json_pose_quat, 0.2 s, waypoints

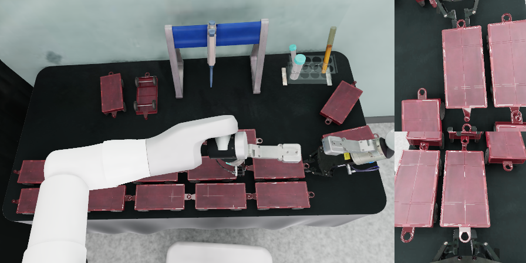R 400 -267 36, -4 70 -71, 100 6 1, 18. L 393 -63 73, 16 -21 -96, -99 -2 -16, 31. Camera 142 2 886, 39 8 -92, 5 -100 -7
{"right": {"position": [0.400, -0.267, 0.036], "rotation": [0.275, -0.633, -0.674, -0.264], "gripper": 0.018}, "left": {"position": [0.393, -0.063, 0.073], "rotation": [0.019, 0.703, -0.698, 0.135], "gripper": 0.031}}

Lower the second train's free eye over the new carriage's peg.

{"right": {"rotation": [0.274, -0.633, -0.674, -0.264], "gripper": 0.000}, "left": {"position": [0.389, -0.067, 0.067], "rotation": [0.019, 0.715, -0.685, 0.138]}}
